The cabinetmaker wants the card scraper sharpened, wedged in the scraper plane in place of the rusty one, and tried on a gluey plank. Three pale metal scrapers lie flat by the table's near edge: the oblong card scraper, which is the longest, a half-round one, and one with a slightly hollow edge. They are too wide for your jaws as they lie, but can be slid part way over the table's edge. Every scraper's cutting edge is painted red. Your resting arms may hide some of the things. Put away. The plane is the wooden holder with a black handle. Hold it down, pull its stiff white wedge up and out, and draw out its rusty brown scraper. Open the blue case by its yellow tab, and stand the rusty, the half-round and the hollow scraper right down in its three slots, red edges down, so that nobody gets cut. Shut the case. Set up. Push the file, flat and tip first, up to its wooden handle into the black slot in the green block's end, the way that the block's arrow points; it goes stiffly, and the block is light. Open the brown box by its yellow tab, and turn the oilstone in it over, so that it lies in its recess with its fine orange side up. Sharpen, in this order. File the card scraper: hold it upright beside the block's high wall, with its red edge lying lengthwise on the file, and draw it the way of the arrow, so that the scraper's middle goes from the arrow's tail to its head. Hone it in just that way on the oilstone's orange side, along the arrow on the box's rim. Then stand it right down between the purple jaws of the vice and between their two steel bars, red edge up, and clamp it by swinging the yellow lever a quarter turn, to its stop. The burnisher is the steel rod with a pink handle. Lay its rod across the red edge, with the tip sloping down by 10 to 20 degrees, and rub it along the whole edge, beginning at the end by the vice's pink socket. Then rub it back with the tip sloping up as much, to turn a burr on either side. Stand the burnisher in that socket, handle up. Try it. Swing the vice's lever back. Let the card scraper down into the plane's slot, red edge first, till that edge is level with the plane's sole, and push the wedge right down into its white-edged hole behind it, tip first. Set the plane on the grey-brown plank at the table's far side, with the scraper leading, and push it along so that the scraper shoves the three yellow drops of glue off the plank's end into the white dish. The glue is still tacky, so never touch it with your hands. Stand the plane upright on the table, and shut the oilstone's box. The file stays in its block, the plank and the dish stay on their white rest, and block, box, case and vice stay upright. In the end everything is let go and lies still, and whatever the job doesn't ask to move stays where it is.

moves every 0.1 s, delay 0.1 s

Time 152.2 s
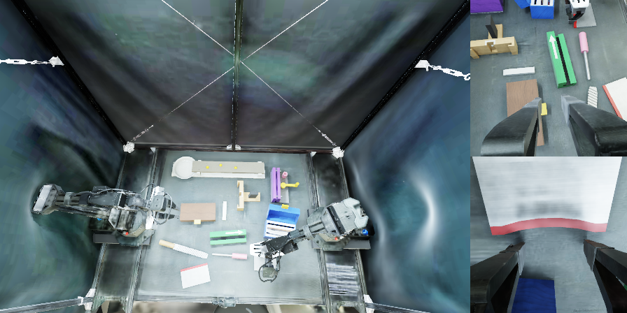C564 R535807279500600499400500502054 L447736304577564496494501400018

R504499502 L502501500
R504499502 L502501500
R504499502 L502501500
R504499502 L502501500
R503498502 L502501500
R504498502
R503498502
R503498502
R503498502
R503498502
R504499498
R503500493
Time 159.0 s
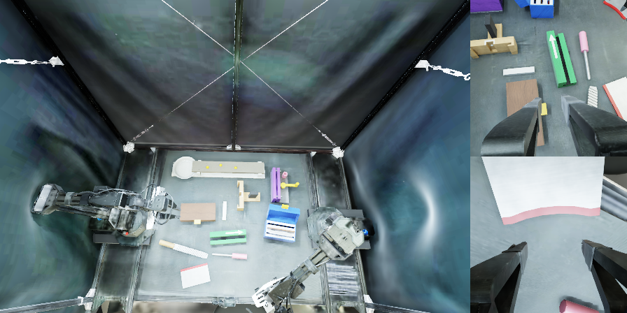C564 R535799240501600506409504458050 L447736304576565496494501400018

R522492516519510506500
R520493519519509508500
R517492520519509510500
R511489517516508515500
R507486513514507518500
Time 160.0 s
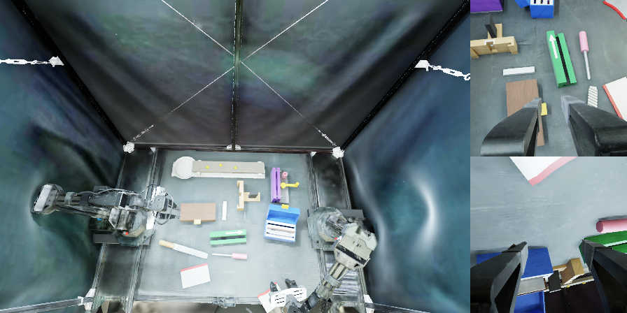C564 R544791248472583548404476485050 L447736304576565496494501400018

R492493494509505522500
R489493489507505522500
R487493486506504523500
R485494482505504524500
R484494480505503524500
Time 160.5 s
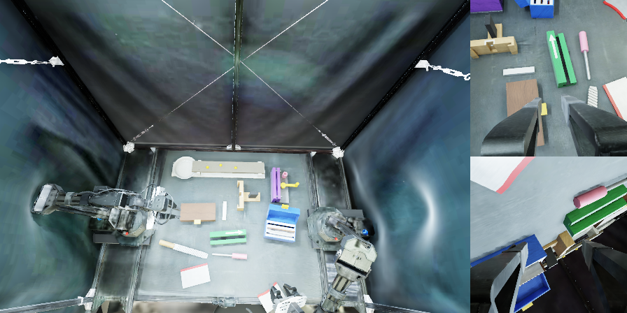C564 R541788244453565560415448489050 L447736304576565496494501400018

R482495477504503525500
R481495475504502525500
R483497473502501525500
R485497471500500525500
R487498470498499525500
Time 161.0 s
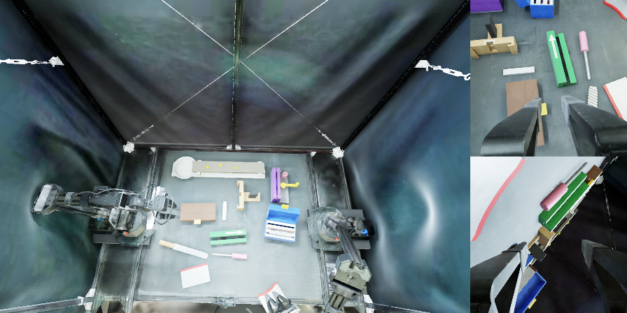C564 R535788234437542565438423489050 L447736304576565496494501400018

R490499469497498525500
R493500470496496525500
R495499470495496525500
R497497480496497518500
R498496482496497516500
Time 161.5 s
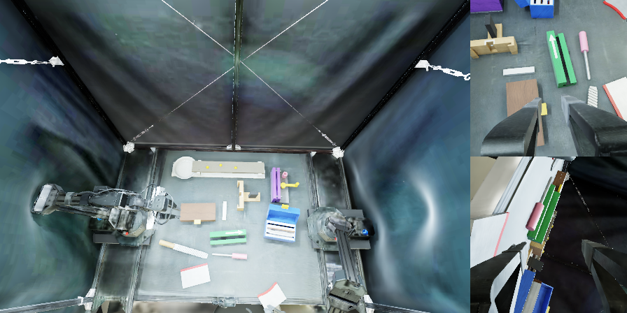C564 R532791221424521562467406491050 L447736304576565496494501400018

R499496483495496516500
R499497483495496516500
R500496487497497511500
R500495489497498510500
R500495490496498510500
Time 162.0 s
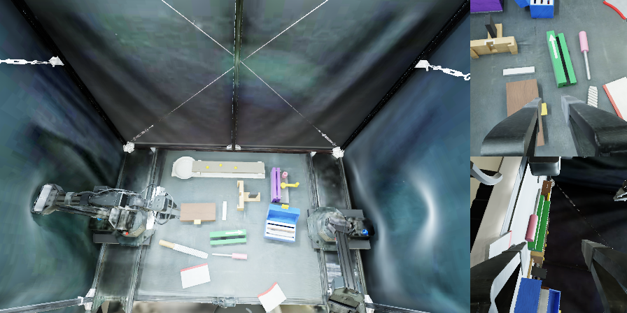C564 R532792215419510558484401495050 L447736304576565496494501400018

R500495490496497510500
R501495490496497509500
R501496490497497509500
R501496490496497510500
R500495492497498508500
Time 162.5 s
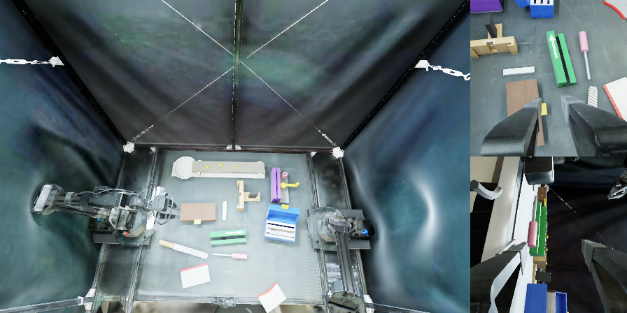C564 R533793212417504555494400498050 L447736304576565496494501400018

R499493495498499505500
R499493497498499504500
R499493498498500503500
R499493498498500503500
R499493498499500503500
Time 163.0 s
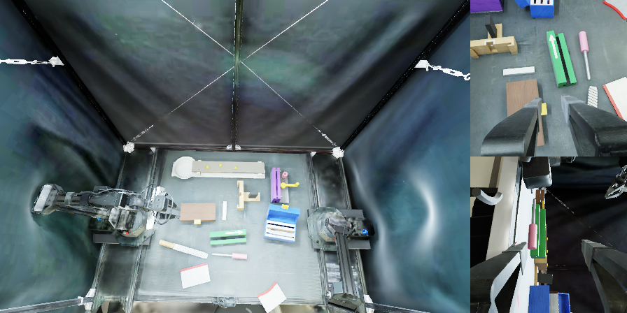C564 R533793211416502554497400499050 L447736304576565496494501400018

R499493499
R499494499
R498493498499499503500
R499493499499499503500
R499493499
R499493499
R499493499
R499493499
R499494499
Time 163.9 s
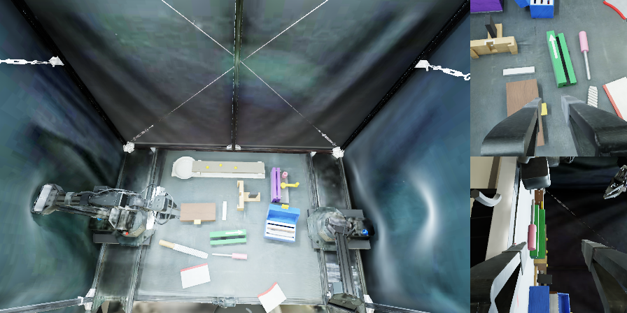C564 R533793211416501554498400499050 L447736304576565496494501400018

R499495500
R500497500
R500497500
R500496500
R500497500
R500497500
R500497500
R500497500
R500497500
R500497500
R500497500
R500509500
R500522501
R500533500
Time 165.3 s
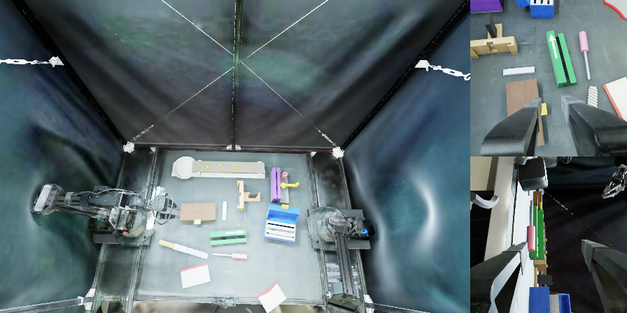C564 R533793211416500554500400500050 L447736304576565496494501400018

R499536500
R499526500
R501520504
R501517509
R501513508
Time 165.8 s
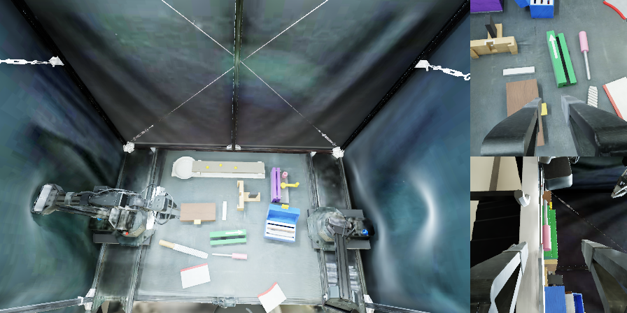C564 R533803211416499554501400500050 L447736304576565496494501400018

R502510511
R503507513
R503505514
R502501508
R501498507
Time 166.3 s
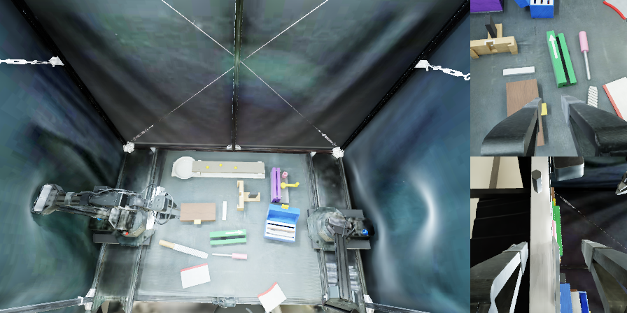C564 R534807215415499553501400499050 L447736304576565496494501400018

R501497507
R501496508
R501497509
R501498507
R501498504
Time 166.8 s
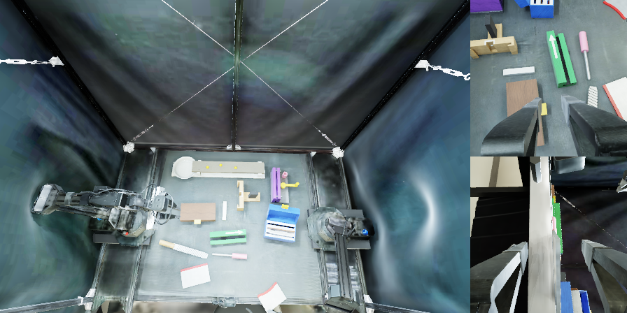C564 R535807218415499553501400499050 L447736304576565496494501400018

R500498502
R499497501
R500498500
R500497501
R499497501
R499498501
R499498501
R500498501
hold
R499498501
R499498501
R500498500
R499498501
R499498501499501499460
R500498500499501499460
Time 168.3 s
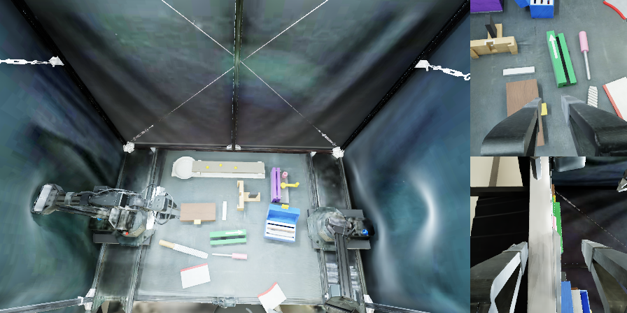C564 R535807219415499553500400499044 L447736304576565496494501400018

R499498501499501499462
R499497500499501500481
R499498500
hold
hold
